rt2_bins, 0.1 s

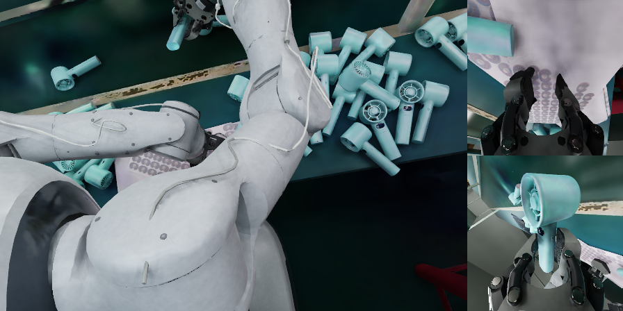R 516 -171 163, 10 71 -70, -41 -61 -68, 27. L 222 -159 21, 3 0 -100, -91 42 -3, 29. Camera 12 -343 800, 24 14 -96, -15 -97 -18

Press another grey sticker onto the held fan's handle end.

0 128 128 128 128 128 128 234 128 128 127 128 128 128 191
